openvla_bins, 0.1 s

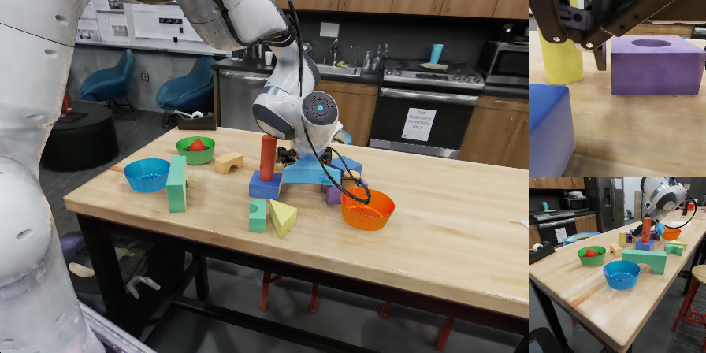R 105 -32 931, 0 29 96, 100 4 -1, 88. Camera 446, 3 -87 -49

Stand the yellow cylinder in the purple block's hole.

128 123 125 128 128 128 255
